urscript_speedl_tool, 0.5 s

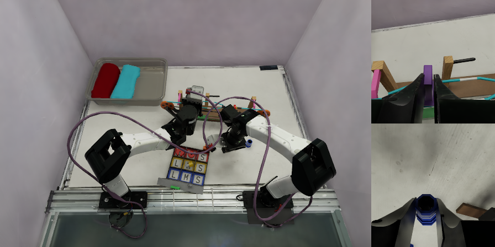R 199 857 383, -14 99 0, -30 -4 95, 24. L 33 722 549, 23 5 97, 97 0 -23, 10. Camera 944, -2 86 51, 100 2 0

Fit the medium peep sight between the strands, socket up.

speedl(in_tool([0.030, 0.080, -0.146, -0.28, 1.00, 0.30]), a=5) # right
rq_move(255) # right
speedl(in_tool([0.000, 0.000, 0.000, 0.00, 0.00, 0.00]), a=5) # left
rq_move(255) # left
